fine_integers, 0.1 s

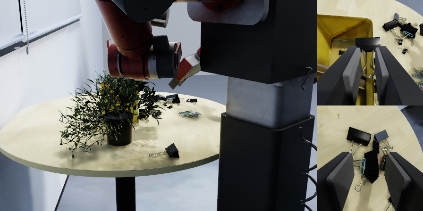R 554 -223 82, 67 12 -73, 26 -96 8, 33. L 544 -13 156, 51 -41 -76, -53 -84 10, 14. Camera -503 771 411, 73 -63 -28, -65 -76 0
55429,-22316,8245,-28775,-4261,-11394,3323,54425,-1300,15565,26142,-6979,9237,1410

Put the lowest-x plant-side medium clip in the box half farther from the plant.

55838,-23045,8016,-28520,-5030,-11838,3298,57848,-279,14174,26891,-6436,8281,0
